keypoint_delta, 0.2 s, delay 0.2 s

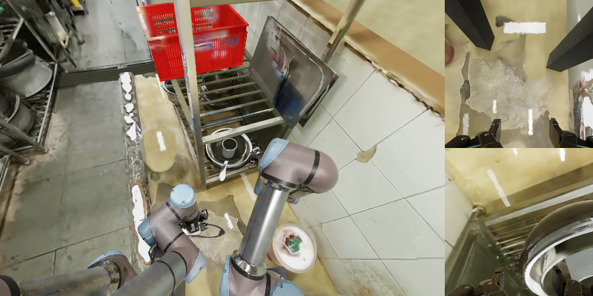R 276 1030 561, -1 80 60, -100 -2 2, 61. L -91 865 130, 3 99 -13, -93 -1 -37, 62. Camera 1432, 4 85 53, 100 -4 0

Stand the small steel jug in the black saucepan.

done
